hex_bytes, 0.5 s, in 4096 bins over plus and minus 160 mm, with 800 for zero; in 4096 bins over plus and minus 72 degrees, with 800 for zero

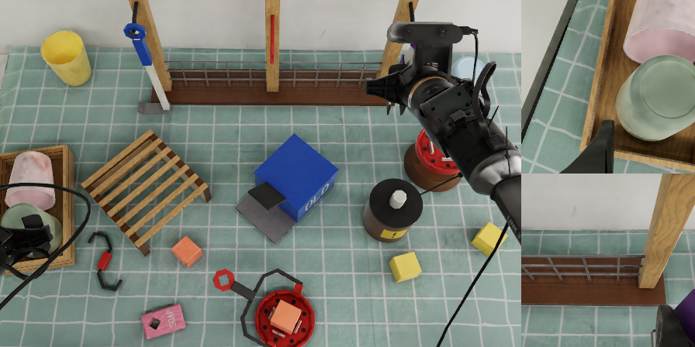R 206 675 467, 2 69 72, 100 -1 -2, 26. L -373 735 242, -18 82 54, 95 0 31, 76. Camera 862, -2 91 41, 100 2 0

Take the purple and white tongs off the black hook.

6303914199067CE719DC68008008008008008003F1
